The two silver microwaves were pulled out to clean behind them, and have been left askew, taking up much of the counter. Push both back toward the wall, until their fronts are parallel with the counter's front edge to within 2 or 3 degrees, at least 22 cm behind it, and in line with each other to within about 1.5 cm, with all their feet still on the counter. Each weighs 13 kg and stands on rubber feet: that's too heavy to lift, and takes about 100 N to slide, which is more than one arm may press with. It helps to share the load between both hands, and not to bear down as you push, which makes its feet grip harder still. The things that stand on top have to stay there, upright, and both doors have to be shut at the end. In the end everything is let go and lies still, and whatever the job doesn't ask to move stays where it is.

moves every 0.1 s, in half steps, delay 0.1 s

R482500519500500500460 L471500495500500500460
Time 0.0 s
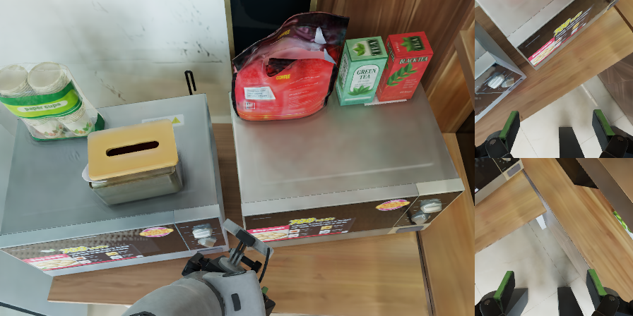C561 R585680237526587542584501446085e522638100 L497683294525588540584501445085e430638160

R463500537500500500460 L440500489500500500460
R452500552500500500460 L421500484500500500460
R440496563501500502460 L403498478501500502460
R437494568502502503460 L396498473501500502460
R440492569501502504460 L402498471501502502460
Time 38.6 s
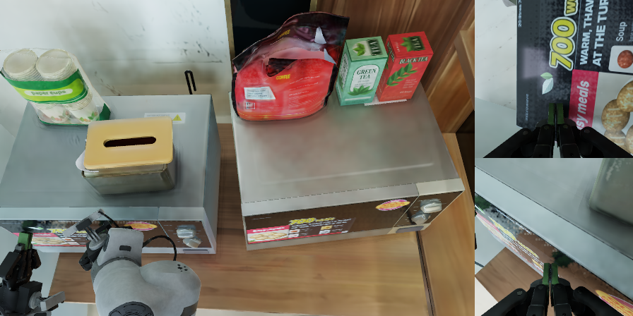C561 R414721327454564561579499561000e526652218 L366723329522455586509589544000e386659205

R538486605512516496500 L546494637493512503500e493510577
R538486605512516496500 L545494636491510502500
R541488606510516497500e490548523 L546494635493510501500e493512575
R540486604510516497500 L545494633493510501500
R537488607510516497500 L544494639494510502500e493514577
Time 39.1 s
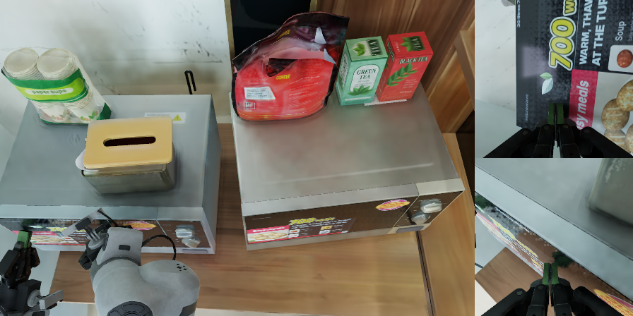C561 R414720328454564562579498561000e525652218 L365723330522455587509589544000e386659206

R538488605510516497500 L543494637493510501500
R541488606509516495500e492550525 L546494635494510502500e492514576
R540488604509516495500 L546494635493510501500
R540488604509516495500 L549494632494510499500e493514575
R541488606509516495500e492552525 L549494632494510499500
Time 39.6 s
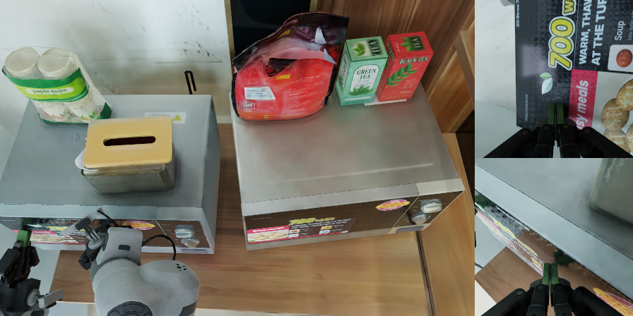C561 R414721328454564562580498561000e525653218 L365723331522456587509590543000e386659206

R529488607510516497500 L546494637493510501500
R531488606510514497500 L549494638496510501500e492516576
R534488606510514497500 L548494636494510499500
R534488603510514497500 L551494631494510499500e492514573
R537488607510514497500 L549494638494510499500
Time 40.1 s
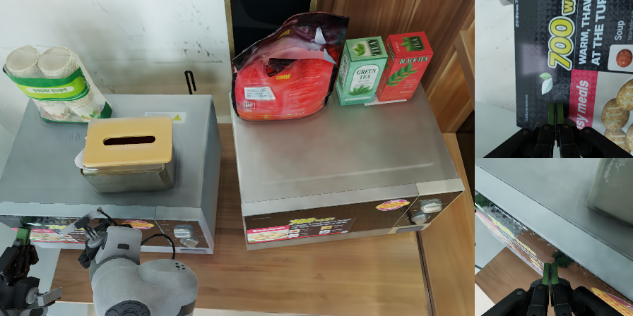C561 R413721328455564562580498560000e525653219 L364723332523456587508590543000e386659207

R538488605510514497500 L552494635494510499500e492516576
R538486608510514497500e493556526 L552494635494510499500
R531486606510514497500 L553494634494510499500
R534486603509514495500 L555494630496510501500e493514572
R534486606510514497500 L552496635494510499500
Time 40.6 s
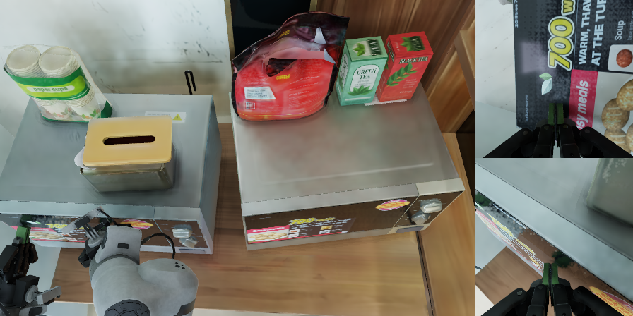C561 R413721329455564563580498560000e524654219 L364723333523456587508590543000e385660207

R533488605510512497500 L553494634494510499500e493518575
R534486606510512497500e490560526 L552496632494510499500
R528486606510512497500 L554496631494510499500
R530486604509512495500e487560526 L551496628496510498500
R528486603509512495500e487560526 L553494630497510500500e493516575
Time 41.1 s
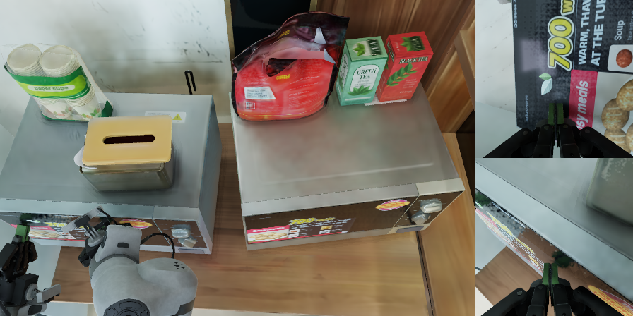C561 R413721329455564563580498560000e524654219 L363723334523457587508590543000e385660208

R512486582507508499500 L535496605496508498500
R498488568506506501500e486552521 L525496585498506497500e492516547
R492490563506506501500 L521496581500506497500
R483490549504502502500 L517494569502504496500e492516537
R479492537 L507494553
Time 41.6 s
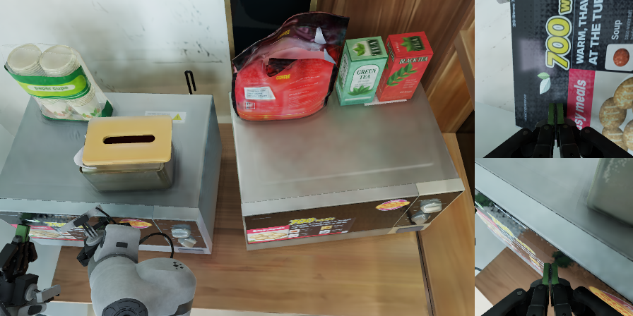C561 R412720330455564563580498559000e524654219 L363724334523457587508590542000e385660208

R477494529501500502500 L503496542502502496500
R475496520501498502500 L499496534
R477500519 L499496531502500496500
R476504512 L497496525
R475508507 L495496519
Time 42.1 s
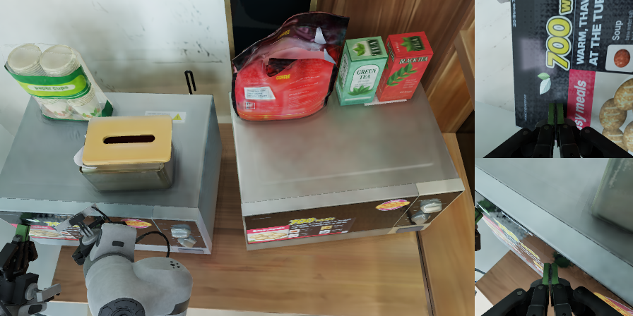C561 R410719330454563563580499560000e523655219 L363724334523457587509590543000e385661208

R471510503498498501500 L494496515
R472512500 L492496509503498495500
R470512498498496501500 L491496502503498495500
R472512500 L492496499503498495500
R476512502 L492496499503498495500
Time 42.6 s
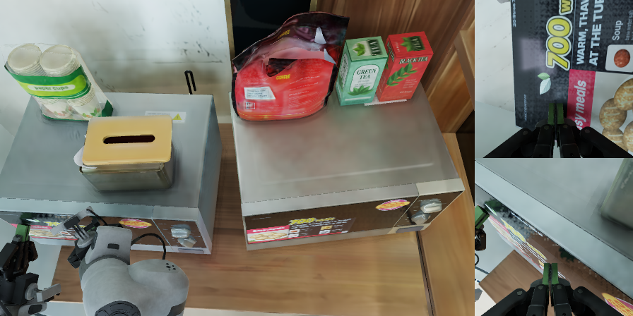C561 R408718328453563562579499561000e522655219 L363724334523457587509590543000e385661208

R478512505 L492496499503498495500
R481512508 L492496499503498495500
R480512511 L492496499503498495500
R500500500500500500500 L500500500500500500500
hold
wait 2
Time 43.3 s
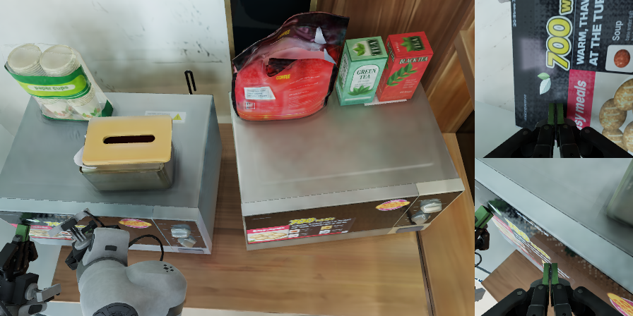C561 R407718327453563562579499561000e522655219 L363724334523457587509590543000e385661208

hold
hold
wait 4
R512500486492504506500 L527504486504504492500
R524500473486508511500 L552506472508510481500
R532500467483510514500 L565508463510512477500
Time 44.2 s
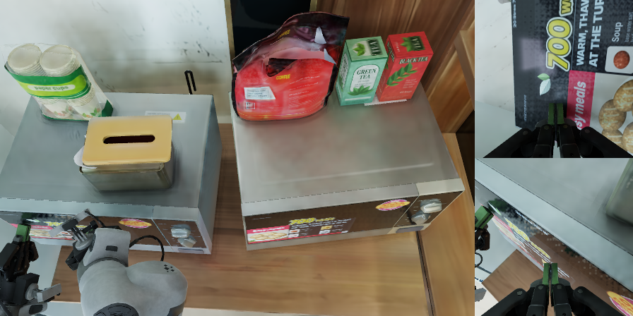C561 R407719327453563562580501560000e523654219 L364724334523456587510590543000e385661208

R547492463480514513500 L579508455510512474500
R556484461480520513500 L588506450510512474500
R558480461480520513500 L587500448508510475500
R565476463479524512500 L590498446507508479500
R572474465479528512500 L593494446503506482500
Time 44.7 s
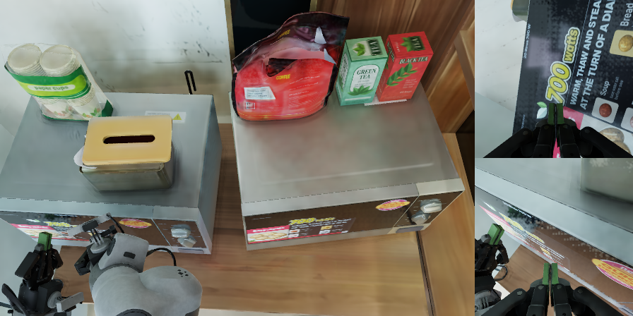C561 R415717322453565560585514552000e528647216 L378727329521449584526585545000e384663207

R572474468480528511500 L592492449502504486500
R574474471484528505500 L597492455499500493500
R577474474485530504500 L604492460496500498500
R576476480487530500500 L605490465494500499500
R581478486490530498500 L609492469491500505500
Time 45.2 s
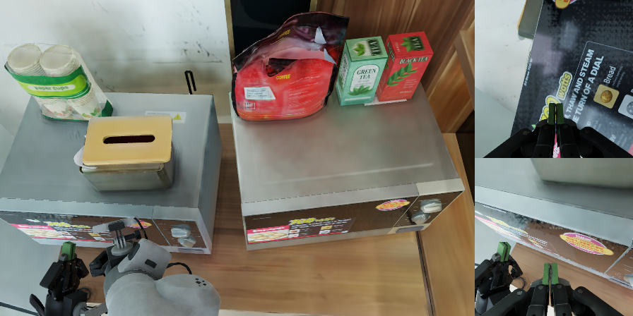C561 R427713318458568560590524536000e534637210 L393729323517447583535582545000e385663203

R582480491493530495500 L610496474488498510500
R581482492497530493500 L605498477484498512500
R580486497500528490500 L606500485483498517500
R580488500504526486500 L605500490484498518500
R575488504506522485500 L603498494483500521500
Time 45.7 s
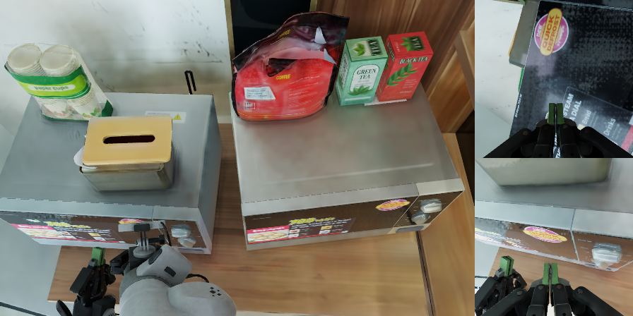C561 R441711317470571564596522520000e536629202 L411730321519452586532585541000e386659203

R569492509509518483500 L602496503488502523500
R560494511511512481500 L595494506489504524500
R550496511511510481500 L584494509492504525500
R539498510510508484500 L574494510495506522500
R530496509509506485500 L563494508495504519500
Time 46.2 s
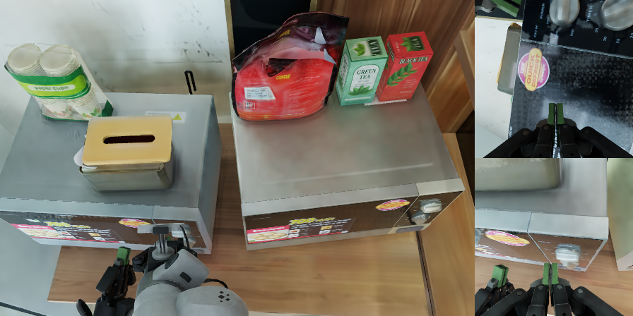C561 R454712319483570570599512512000e537626198 L426731321524458588523590537000e387656205

R518494506507504489500 L548494505494504515500
R513492507507504489500 L542492505496504514500
R509494508505502491500 L539492504496504514500
R509494508505502491500 L538492506498504514500
R508496507505502491500 L538492506498504514500
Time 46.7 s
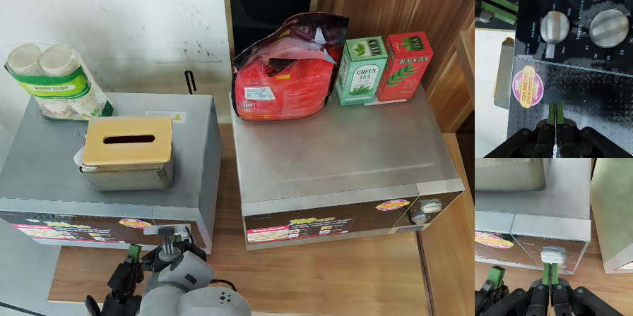C561 R459713320488568572599506511000e537625197 L431731323527460587519591536000e388655208

R509496508508500491500 L538492506497504512500
R508496507508500491500 L539492507497504512500
R502494506507502492500 L534492504497502512500
R498492504503502495500 L527492502498502510500
R494490502 L523492500496502508500
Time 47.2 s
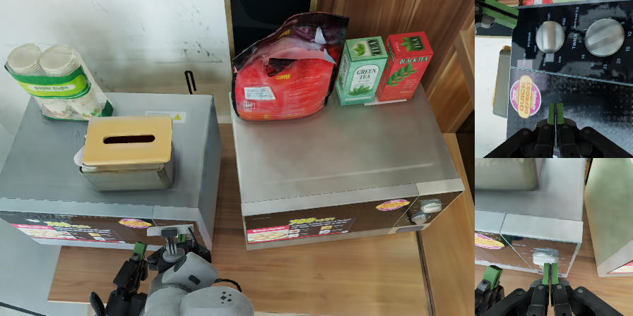C561 R462714321491567574599502511000e537625197 L435731324530460587516592537000e388654210

R493490503 L520492499496502508500
R493490503 L520492499496502508500
R493490503 L519492498496502508500
R493490503 L516492497497502505500
R493492503 L510494497
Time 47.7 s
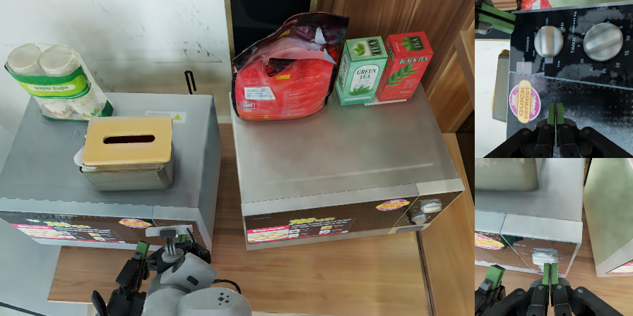C561 R462713321492566575599501511000e536625197 L436730324531461587514592536000e388653210

R497496505 L505496496
R497500505 L499498496
R498502504 L496500498
R498504504 L494500499
R497504502 L494500499
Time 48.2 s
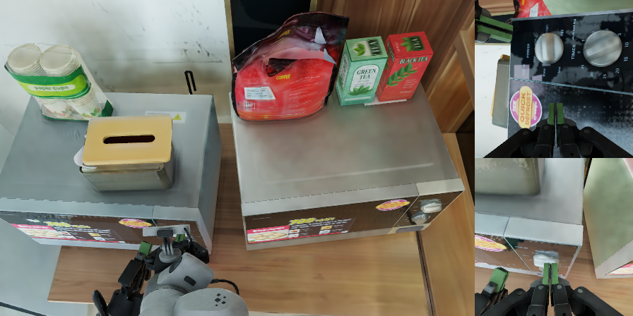C561 R461712322492565575599500510000e536625196 L438730324533463587512593534000e390650211

R497504502 L494500499
R497504502
R497504502
R497504502
R498504501
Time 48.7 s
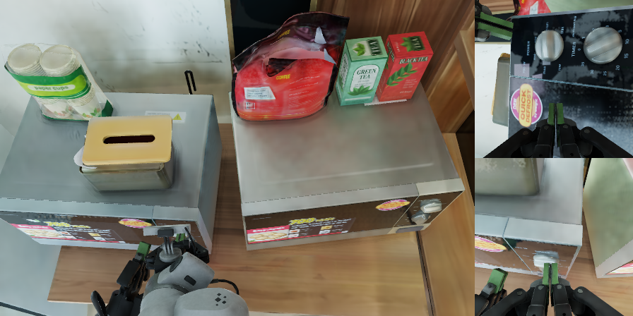C561 R461712322492566575600501510000e536625196 L437730324532463587512593534000e390650210

R497504500
hold
hold
hold
hold
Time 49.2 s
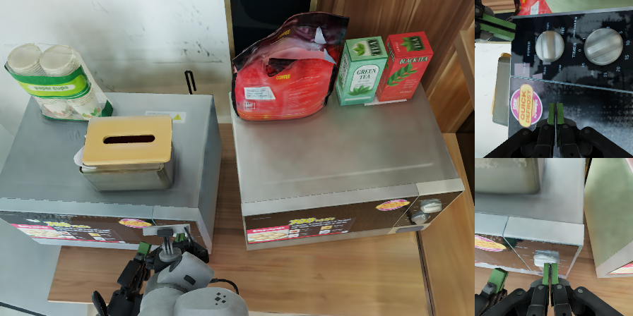C561 R461713322492566575600500510000e536625197 L437730324532463587513593535000e390651210

hold
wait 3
R501498507 L500500510
R501498514500498500500 L501502520501500502500
R502498519 L503502526
R500500523 L505502529
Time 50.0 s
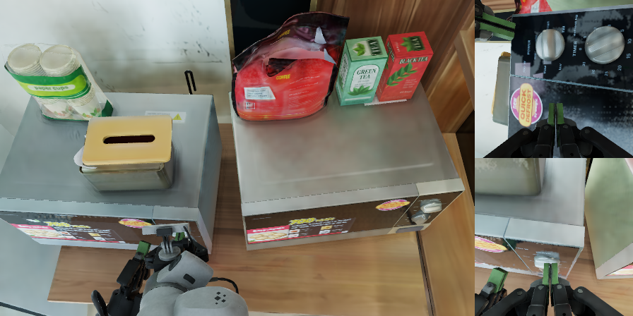C561 R461712322492566575599500511000e536626197 L437729324532462587513593535000e389652210

R500502523 L507504528
R500502523 L508506527
R502502519 L509506524
R503502516 L508506522
R504502515 L508506522
